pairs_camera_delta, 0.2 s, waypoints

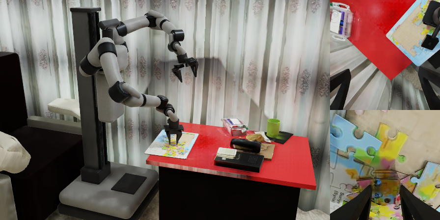R 46 176 1887, -1 94 34, 99 -3 12, 36. L 129 -178 1916, 29 93 21, -87 35 -34, 89. Camera 830, 0 -94 -34

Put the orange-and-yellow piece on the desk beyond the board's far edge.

R: position x=+0 y=+0 z=+0 rotation rx=-0.2 ry=+0.0 rz=+0.1 grip=-6
